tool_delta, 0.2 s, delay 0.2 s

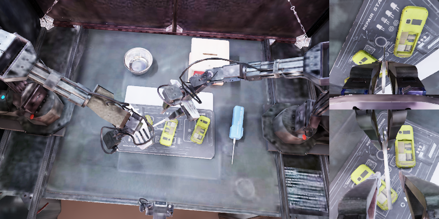R 15 752 275, -64 68 -34, -46 0 89, 24. L -43 787 240, 26 95 16, -51 -1 86, 7. Camera 865, 2 93 37, 100 -2 0

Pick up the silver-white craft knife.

R499497540503497498501 L500500500500500500493
